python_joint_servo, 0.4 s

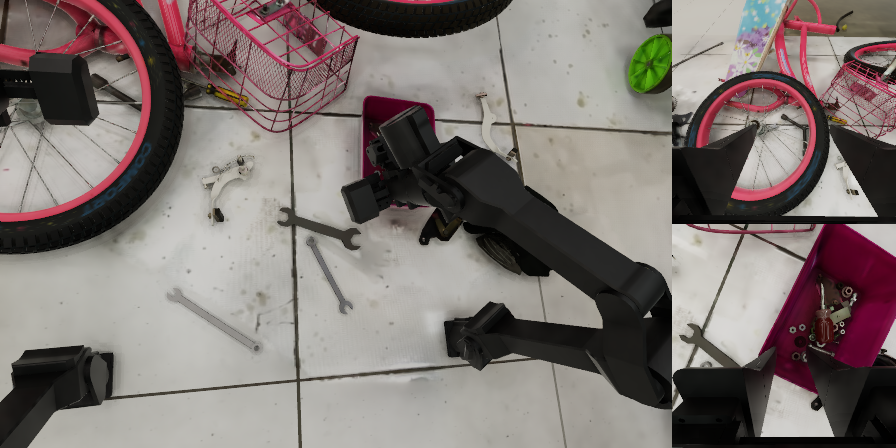R joints 33 85 57 -44 8 10, 276 -161 83, 33 5 -94, 35 -93 8, 34. L joints 0 69 73 -45 1 0, 346 307 272, 75 -1 -67, -1 -100 1, 86. Camera 74 75 702, 20 -22 -95, -8 -97 21
right.servo_j([0.578, 1.481, 0.987, -0.767, 0.144, 0.176])
right.gripper.move(0.034)
left.servo_j([0.001, 1.206, 1.270, -0.791, 0.015, 0.002])
left.gripper.move(0.086)

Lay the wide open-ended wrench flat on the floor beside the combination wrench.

right.servo_j([0.778, 1.690, 1.302, -1.119, 0.027, -0.294])
right.gripper.move(0.033)
